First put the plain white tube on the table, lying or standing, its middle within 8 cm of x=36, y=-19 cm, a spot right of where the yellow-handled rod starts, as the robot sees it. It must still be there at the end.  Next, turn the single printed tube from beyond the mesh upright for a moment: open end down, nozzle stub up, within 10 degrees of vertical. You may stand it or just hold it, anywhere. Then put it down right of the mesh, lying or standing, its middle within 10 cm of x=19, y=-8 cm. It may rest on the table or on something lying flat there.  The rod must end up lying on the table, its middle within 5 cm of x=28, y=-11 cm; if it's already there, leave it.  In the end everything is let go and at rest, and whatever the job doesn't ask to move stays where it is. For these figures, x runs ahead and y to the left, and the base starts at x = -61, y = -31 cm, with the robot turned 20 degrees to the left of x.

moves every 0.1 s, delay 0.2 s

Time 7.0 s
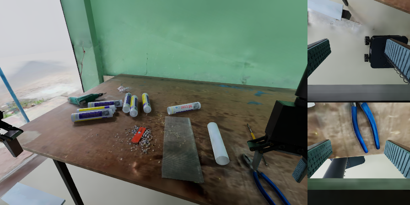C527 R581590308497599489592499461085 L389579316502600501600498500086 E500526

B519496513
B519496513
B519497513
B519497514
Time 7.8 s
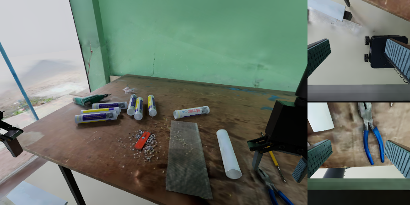C528 R582592311497599489592499461085 L390581318502600501600498500086 E500526

B519496514
B519497514
B519497514
B519497513
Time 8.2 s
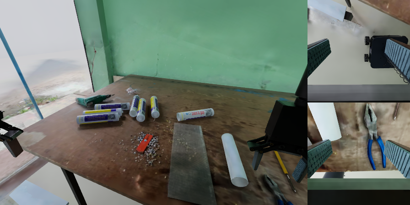C527 R584590311497599489592499462085 L392578318502600501600498500086 E500526

B519496514
B519496514
B519496514
B519496514
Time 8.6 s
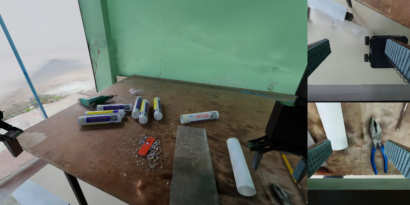C527 R583590312497599489593499463085 L391579317502600501600498501086 E500526

B518497514
B518497514
B518497514
B519496514
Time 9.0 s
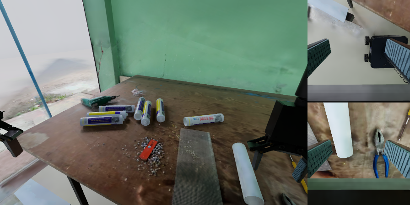C527 R585590310497599489592499461085 L393578319502600501600498499086 E500526

B519496513
B519496513
B519496514
B519496514
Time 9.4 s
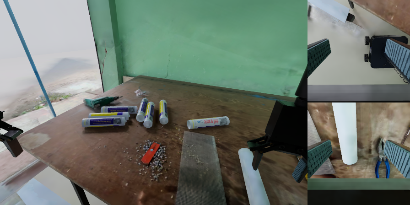C527 R583585311497599489592499461085 L391573320502600501600498499086 E500526

B519496514
B519497514
B519497514
B519497514
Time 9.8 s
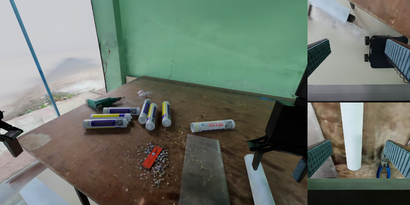C526 R584588312497599489593499464085 L392576315502600501600498502086 E500526

B519496514
B514497510
B509498506
hold
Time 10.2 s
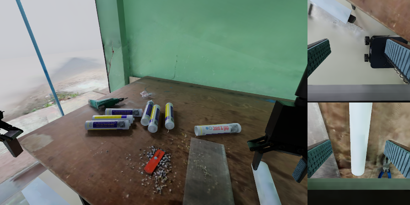C527 R581588313497599489592499462085 L389577320502600501600498500086 E500526

hold
hold
hold
E240546
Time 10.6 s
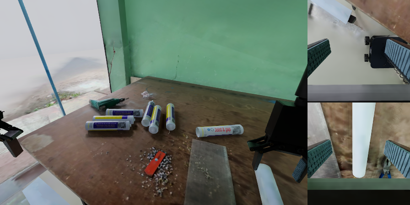C527 R584591311497599489592499461085 L392579319502600501600498500086 E497527

E240546
E287516
E357501
E429500
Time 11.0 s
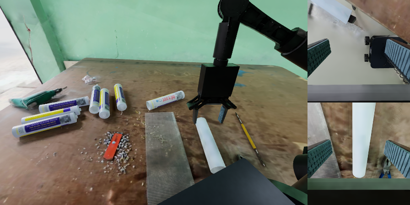C537 R552590334501599488600499501085 L372578266501600502592498539086 E469535

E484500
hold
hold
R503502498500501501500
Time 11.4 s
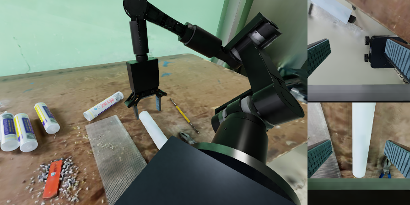C536 R495586345507599490587499549085 L372574198500600502561498579086 E448535

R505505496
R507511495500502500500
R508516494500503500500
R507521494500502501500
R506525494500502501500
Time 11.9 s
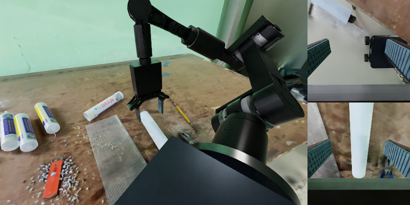C536 R498589344506599490588499547085 L372574198500600502561498579086 E448535

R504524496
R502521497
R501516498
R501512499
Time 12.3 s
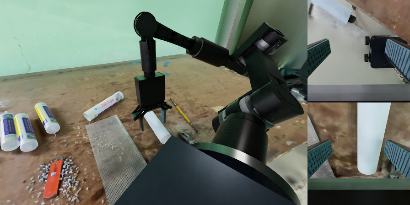C536 R500600341505599490589500545085 L372574198500600502561498579086 E448535

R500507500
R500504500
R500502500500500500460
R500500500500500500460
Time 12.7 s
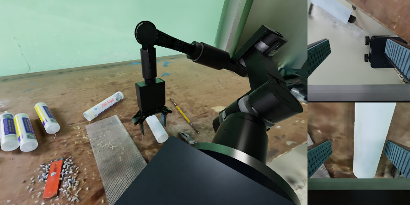C536 R500603341505599490590500545086 L372574198500600502561498579086 E448535

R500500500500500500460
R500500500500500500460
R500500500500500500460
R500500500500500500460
